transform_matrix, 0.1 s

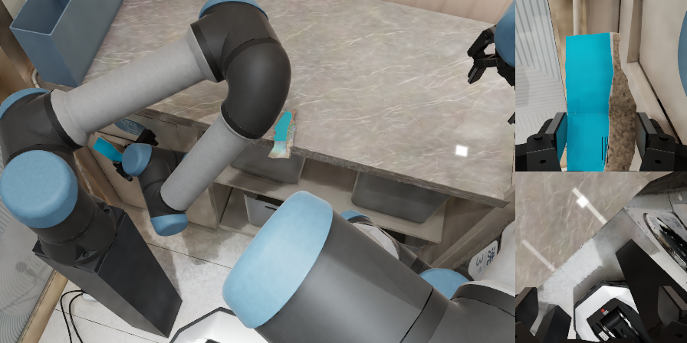R 329 -339 314, -2 -1 -100, -67 -74 2, 85. L 297 439 -241, 16 84 -51, 98 -18 1, 48. Camera -219 -115 947, 44 14 -89, 30 -95 0
right matrix: 0.738 -0.675 -0.017 0.329 -0.675 -0.738 -0.007 -0.339 -0.008 0.016 -1.000 0.314; gripper: 0.085
left matrix: 0.088 0.983 0.160 0.297 0.504 -0.182 0.844 0.439 0.859 0.006 -0.512 -0.241; gripper: 0.048

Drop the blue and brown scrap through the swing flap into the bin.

left matrix: 0.041 0.984 0.174 0.305 0.496 -0.172 0.851 0.453 0.867 0.052 -0.495 -0.242; gripper: 0.008
